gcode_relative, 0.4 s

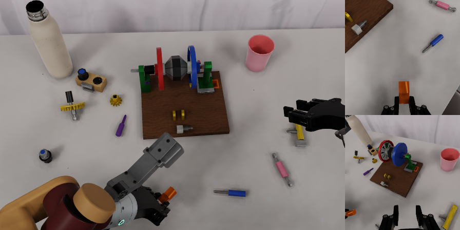R 512 -203 200, 60 54 -59, 50 -83 -25, 30. L 405 52 42, 31 -43 -85, -78 -62 3, 17. Camera 172 42 774, 51 -3 -86, -6 -100 0

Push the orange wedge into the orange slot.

T1 G91 G1 X16.1 Y41.9 Z-9.9 A10.9 B-1.2 C4.4 S30.2
T2 G91 G1 X30.7 Y-9.4 Z31.7 A-11.2 B-3.0 C-3.3 S0.0
